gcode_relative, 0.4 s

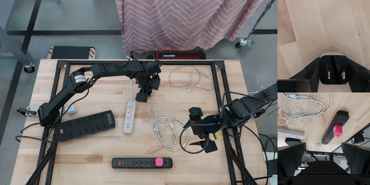R -103 -202 176, -17 62 -77, -97 -26 1, 71. L 170 -43 28, -9 -32 -94, -96 26 0, 30. Camera -305 16 1047, 42 0 -91, 0 -100 0

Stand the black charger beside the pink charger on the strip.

T1 G91 G1 X0.0 Y0.0 Z0.0 A0.0 B0.0 C0.0 S72.2
T2 G91 G1 X-14.8 Y2.4 Z30.0 A0.0 B0.0 C0.9 S0.0
